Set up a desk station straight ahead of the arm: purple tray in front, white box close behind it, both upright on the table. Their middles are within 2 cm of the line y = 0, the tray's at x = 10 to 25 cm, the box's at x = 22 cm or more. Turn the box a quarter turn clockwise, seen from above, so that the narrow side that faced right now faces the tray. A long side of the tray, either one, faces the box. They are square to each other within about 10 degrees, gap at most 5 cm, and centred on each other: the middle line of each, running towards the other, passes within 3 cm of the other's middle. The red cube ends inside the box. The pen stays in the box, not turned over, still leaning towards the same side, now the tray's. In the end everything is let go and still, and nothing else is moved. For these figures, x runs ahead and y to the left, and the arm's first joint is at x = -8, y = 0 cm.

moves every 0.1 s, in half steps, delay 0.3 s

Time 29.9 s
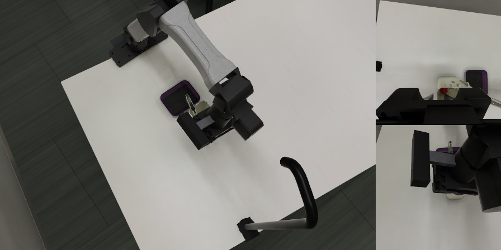C573 R521739319471593479440499580029

hold
hold
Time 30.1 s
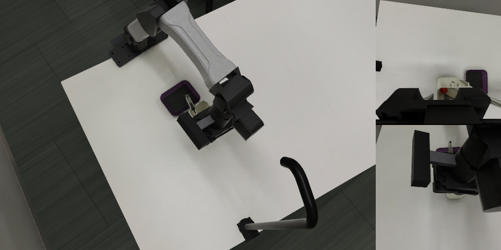C573 R521739319471593479440499580028

R500454498490500489500
R501410496481502480500
R502390500470500474500
R504382501461500467500
R527382519464500469529
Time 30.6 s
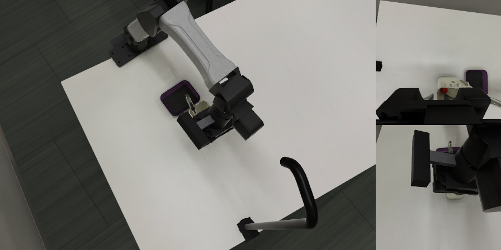C573 R522737319472593478440501580028

R551388534470500474529
R562434538484502486534
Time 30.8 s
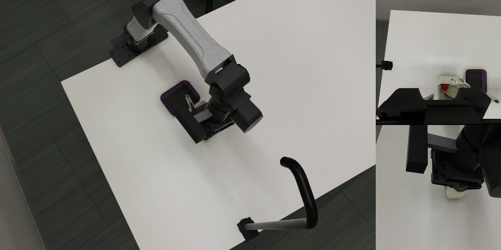C573 R522727319480593468441515579028

R557468531491504493515
R534482510493506495508
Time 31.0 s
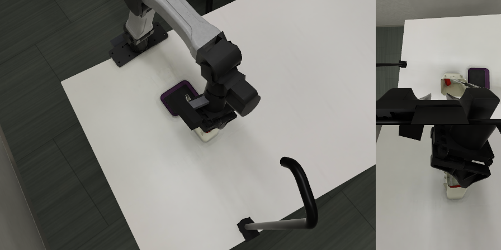C573 R524721321484591462441522578050

R517490494493506495500
R508492487496506497500
